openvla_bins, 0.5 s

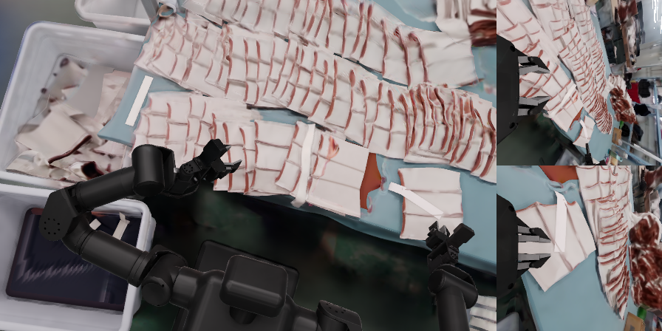R 708 230 1349, 36 -43 83, 85 52 -10, 24. L -50 -29 1129, 62 -29 73, 59 79 -18, 49. Camera 1454, 0 -22 -98

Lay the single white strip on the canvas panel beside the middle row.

133 133 130 133 120 138 54 128 128 128 128 128 128 119
